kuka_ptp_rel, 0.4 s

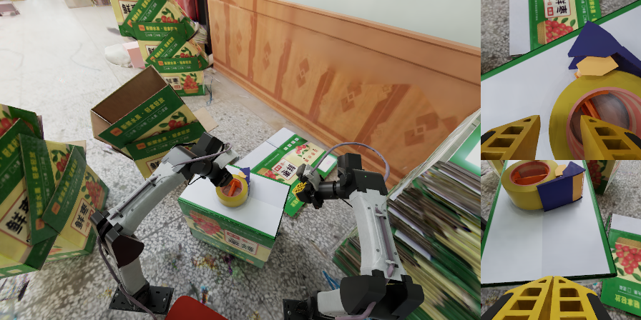R joints -5 88 95 -79 -49 -65, 314 -214 486, 28 73 -62, 93 -37 -2, 0. L joints -33 107 117 -65 5 10, 380 44 465, 44 -38 -81, -70 -71 -4, 35. Camera -60 -41 1053, 66 4 -75, 8 -100 2

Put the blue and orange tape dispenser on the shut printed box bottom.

L: PTP_REL {A1 0.74, A2 -5.77, A3 0.80, A4 -3.81, A5 1.93, A6 -0.35}
L: GRIP(36.4)
